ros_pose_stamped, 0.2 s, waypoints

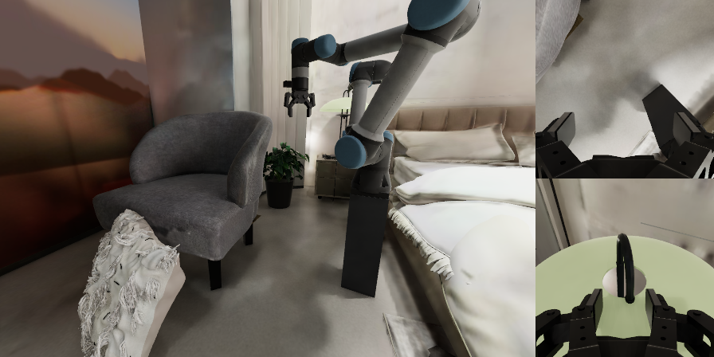R 282 -967 948, 58 -64 -51, -74 -67 0, 39. L 322 249 699, -3 -1 -100, -65 -76 2, 85. Camera -26 1219 664, 45 -86 -24, -88 -47 0
right_pose: {position: {x: 0.2822, y: -0.9671, z: 0.9484}, orientation: {x: 0.795, y: -0.350, z: 0.452, w: 0.202}}
right_gripper: {position: 0.0392}
left_pose: {position: {x: 0.3221, y: 0.2490, z: 0.6994}, orientation: {x: 0.938, y: -0.346, z: -0.013, w: 0.008}}
left_gripper: {position: 0.0849}

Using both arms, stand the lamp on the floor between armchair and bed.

right_pose: {position: {x: 0.2788, y: -0.9796, z: 0.9410}, orientation: {x: 0.800, y: -0.332, z: 0.461, w: 0.190}}
left_pose: {position: {x: 0.3221, y: 0.2490, z: 0.6995}, orientation: {x: 0.938, y: -0.346, z: -0.013, w: 0.008}}
